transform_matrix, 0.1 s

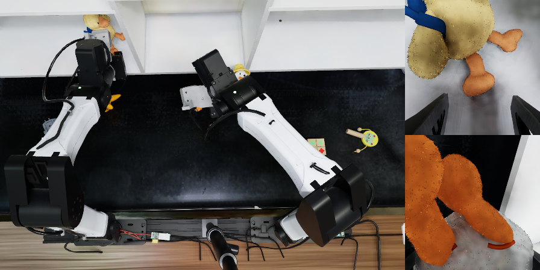R 366 -56 155, 47 4 -88, 86 18 47, 69. L 487 245 127, 78 6 -62, 8 -100 0, 49. Camera 58 -2 880, 25 -2 -97, -2 -100 1
right matrix: -0.179 0.862 0.473 0.366 0.983 0.180 0.044 -0.056 -0.047 0.473 -0.880 0.155; gripper: 0.069
left matrix: 0.617 0.077 0.783 0.487 0.050 -0.997 0.059 0.245 0.785 0.003 -0.619 0.127; gripper: 0.049

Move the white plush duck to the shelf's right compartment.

right matrix: -0.164 0.812 0.560 0.359 0.986 0.149 0.073 -0.128 -0.024 0.564 -0.825 0.159; gripper: 0.044
left matrix: 0.622 0.212 0.754 0.422 0.140 -0.977 0.159 0.248 0.770 0.006 -0.638 0.174; gripper: 0.051
